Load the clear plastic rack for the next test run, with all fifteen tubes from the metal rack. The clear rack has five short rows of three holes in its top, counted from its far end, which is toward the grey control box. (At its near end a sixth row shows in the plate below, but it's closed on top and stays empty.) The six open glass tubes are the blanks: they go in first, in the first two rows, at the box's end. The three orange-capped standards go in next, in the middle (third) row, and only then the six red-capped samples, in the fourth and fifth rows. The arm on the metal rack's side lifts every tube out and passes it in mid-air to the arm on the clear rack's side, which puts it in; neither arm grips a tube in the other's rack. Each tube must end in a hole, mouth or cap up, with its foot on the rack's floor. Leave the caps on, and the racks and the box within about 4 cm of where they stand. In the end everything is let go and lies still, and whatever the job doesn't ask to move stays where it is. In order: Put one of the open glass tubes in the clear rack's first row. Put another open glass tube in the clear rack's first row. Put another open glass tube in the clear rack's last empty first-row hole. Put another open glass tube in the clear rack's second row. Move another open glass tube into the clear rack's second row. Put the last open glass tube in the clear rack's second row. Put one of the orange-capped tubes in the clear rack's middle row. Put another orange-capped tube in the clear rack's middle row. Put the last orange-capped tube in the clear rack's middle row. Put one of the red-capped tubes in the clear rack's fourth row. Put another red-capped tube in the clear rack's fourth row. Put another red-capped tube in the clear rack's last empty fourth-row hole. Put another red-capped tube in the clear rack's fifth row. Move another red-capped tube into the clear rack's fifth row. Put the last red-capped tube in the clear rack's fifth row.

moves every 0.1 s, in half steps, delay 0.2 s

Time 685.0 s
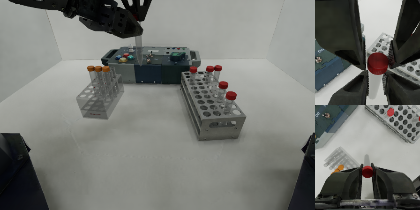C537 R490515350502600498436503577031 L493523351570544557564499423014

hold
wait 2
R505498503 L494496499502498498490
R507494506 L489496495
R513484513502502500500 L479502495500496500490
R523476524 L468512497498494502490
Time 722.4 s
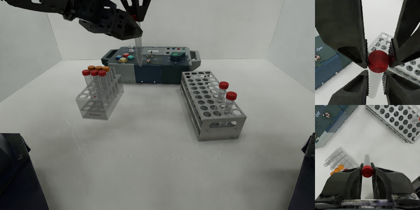C537 R490515349503600499436502577020 L492524351570544557564497423015

R500502500498500500515
R500502502498500500511
hold
hold
R501502504
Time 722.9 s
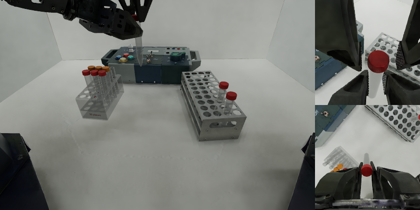C537 R489515349503600498436503577033 L493524351570543556564497423015

R501502504
R505498505 L495500497
R506492510502502500500 L491500494
R515486516 L482502496500496500490
R522478521502502502500 L476506497
R548488513 L462510495500496502490
R571496502500502500500 L446512494
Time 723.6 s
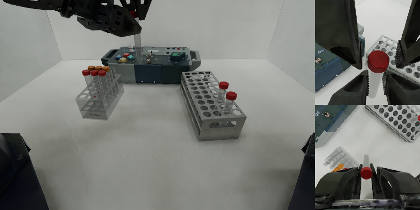C537 R490514350503600498436503577033 L491522351570541558564497424014

R561500495 L456512494
R563514486 L456510494
R571522475 L455510490
R583526470 L442506493500498502490
R565522478 L454508494
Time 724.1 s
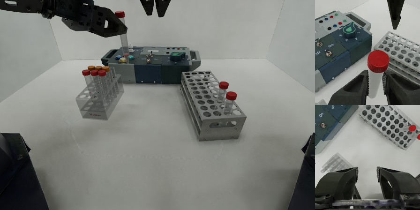C537 R502514348502600498436503577033 L482522351570541559566497424014

R567524478 L458510488498502502490
R572528471 L454510485
R581530467 L443506487498504500490
R567528476 L458508488
R567530476 L469520485496504499490
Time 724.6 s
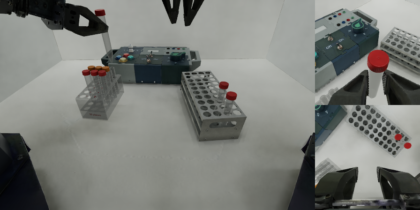C537 R517518343502600499436502577033 L471521351570540559565499424014

R573536469 L475528482494506501490
R579538467 L471534483494508499490
R564532474 L478528487494506499490
R555546476 L490536490496504499490
R553562473 L498544489
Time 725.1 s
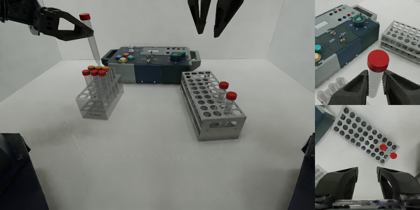C537 R530522338501600500437501577033 L464524349572540556562498421014

R555570474 L500550490
R541552481 L500536492
R528552486 L499532496
R519554488 L499530494
R517556488495500497500 L499528494
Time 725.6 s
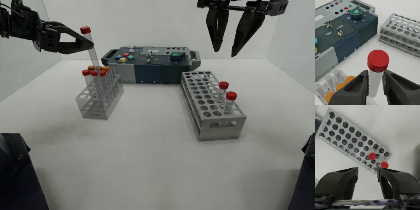C537 R537531335501600500437500577033 L464530348573541555560499420014

R517552489493500494500 L499526494
R517548489493500494500 L499524494
R515542489493500494500 L499522494
R515534489493500496500 L500518492
R515534489493500496500 L500518492
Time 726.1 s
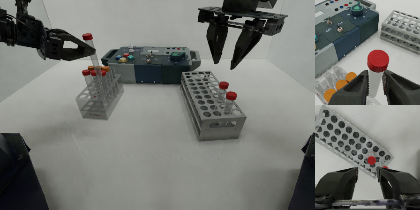C537 R538538335501600501436500577033 L464533349573541555560499420014

R512536491495502497500 L500518492498500500490
R510538492495502497500 L499520494
R510534490495502497500 L499518494
R513530489493500494500 L500514492
R513524489493502494500 L500512492
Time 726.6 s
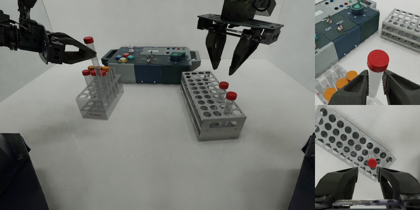C537 R538541335500600501436499577033 L464535349574540555560499420014

R513522489493502494500 L500512490
R511518488495502497500 L500510490
R511518488495502497500 L500510492
R513518489493502496500 L500508492
R510514492495502497500 L501504494
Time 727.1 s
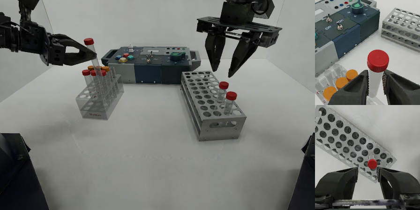C537 R538542335501600500436501577033 L464536349573541554560498420014

R506510493
R503504497
hold
hold
hold
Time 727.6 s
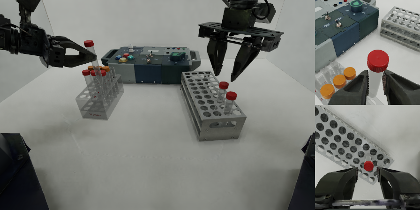C537 R539544334502600498436503577033 L464536348573541554560498420014

R500502500 L498506500
L497516497497500503490
R500506500 L497528497
R500508500 L498538498
R500510500 L500554498
R500512500 L503564497
R500512500 L504566501498500500490
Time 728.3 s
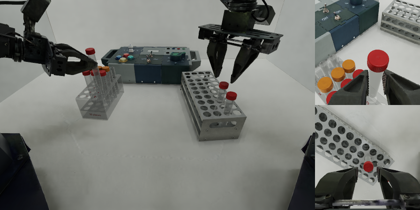C537 R539545334503600498436503577033 L463543348573543554560499420014

R500512500 L503566507500500500490
R500512500 L505552505
R502512500 L505536503
R500512500 L507514506502502502490
R500510502 L508498510501502504490
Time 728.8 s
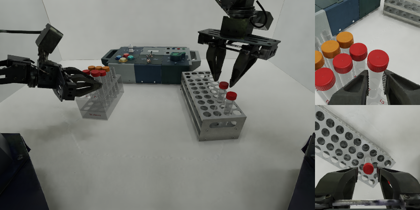C537 R539548333502600498436503577033 L463557348572544554561498421014

R500508502 L508494510500504508490
R502506500 L506492510500502508490
R502502500500500500477 L505492507501502506514
R500502500500500500477 L505492505502502502509
R500500502500500500487 L503492505502502500506
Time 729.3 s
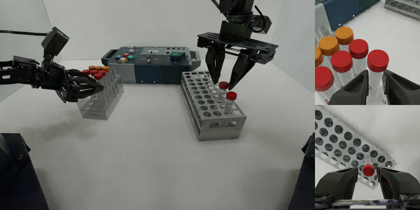C537 R539549333502600498436503577022 L464558349570548553561499421020

R500502500500500500492 L505492505
R500502500500500500492 L505492505
R500500500500500500492 L503494505
R493482505504500501490 L494496499500500500500
R488466508505498503490 L486498491498498500500
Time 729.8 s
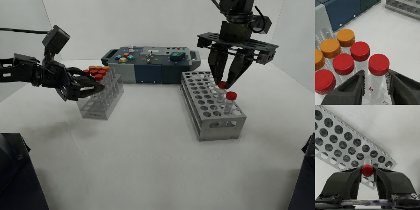C537 R539549334502600498436503577020 L464557349570548553561500420023

R488440509505498503490 L475494484
R487416511507498504490 L470490479
R490400508505498503490 L475472474
R492390506505498503490 L482456473
R488374506505498505490 L491436477498502498509
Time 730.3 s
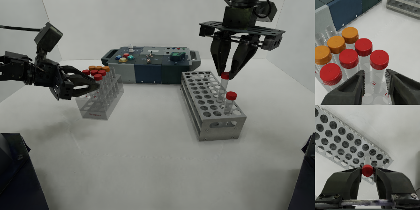C537 R540537334503600498437503578020 L459553347570548554561500421023

R487362501505496505490 L496426481500502498509
R455382510503494503490 L513422478500502498506
R427406516 L526420477502504498500
R409446522 L541436474
R406472526 L545452475
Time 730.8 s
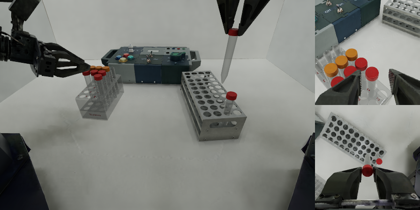C537 R533516335503600498436503577020 L461535344571545554560500420031

R408484526 L546464478500502498500
R434486518 L530480486
R432486517502500502490 L529484490
R423486521 L532484493497496497500
R411486523 L543478491498496498500
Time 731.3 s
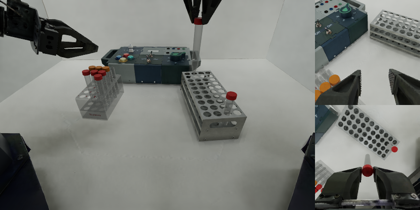C537 R520515340503600498436504577020 L469527341572544554559501419031

R433484515 L530486495
R431484515503498505490 L526486502498496498500
R426482518505500505490 L523484509499492496500
R422484519503498505490 L526482510499492496500
R435482514503498505490 L522482511501494496500
